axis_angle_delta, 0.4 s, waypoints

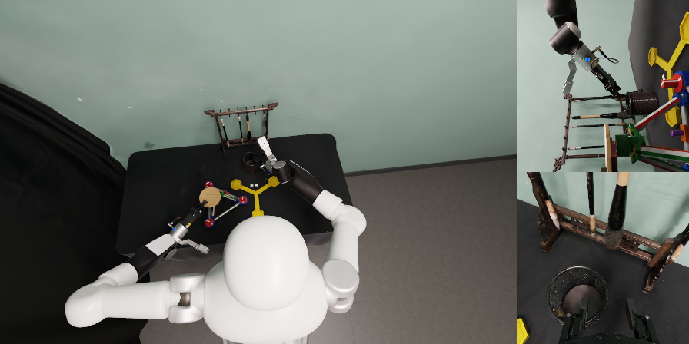R 645 -19 128, 70 36 -62, 46 -89 0, 47. L 382 249 183, 76 -66 0, 2 1 -100, 5. Camera 0 -2 1267, 44 0 -90, -5 -100 -2

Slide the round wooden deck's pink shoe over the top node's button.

right position: 0.0 0.0 0.0; gripper: 4.8
left position: 1.0 -0.9 -0.1; rotation: -0.29 0.69 -0.66 0.1; gripper: 0.0
